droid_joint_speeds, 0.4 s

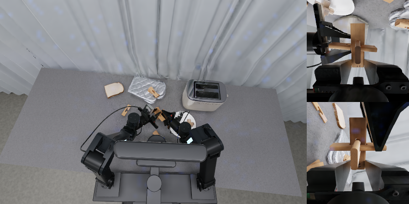R joints 21 119 29 82 -20 101, 383 -36 161, 74 65 -16, 29 -10 95, 27. L joints -25 104 36 52 25 -2, 376 -3 200, 60 -75 -27, 74 65 -16, 27. Camera 73 25 1054, 39 0 -92, 3 -100 1

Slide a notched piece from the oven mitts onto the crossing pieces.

[0.00, -0.01, 0.00, -0.01, 0.02, 0.00, 0.82, 0.00, 0.01, 0.00, 0.01, 0.01, 0.00, 0.51]
